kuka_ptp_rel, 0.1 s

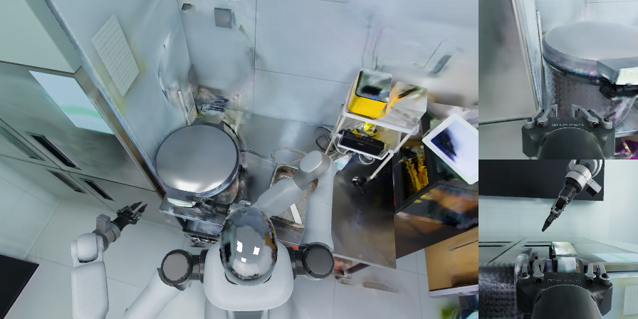R joints -152 -79 76 121 4 -30 52, 298 243 311, 25 96 14, -4 -13 99, 62. L joints 152 -53 -116 -122 -61 27 48, 300 450 285, 76 -33 -55, -40 -92 0, 28. Camera -149 11 1374, 52 0 -85, -3 -100 -2

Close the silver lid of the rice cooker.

R: PTP_REL {A1 0.15, A2 0.94, A3 -0.92, A4 0.75, A5 -0.77, A6 0.04, A7 0.64}
R: GRIP(63.3)
L: GRIP(28.2)
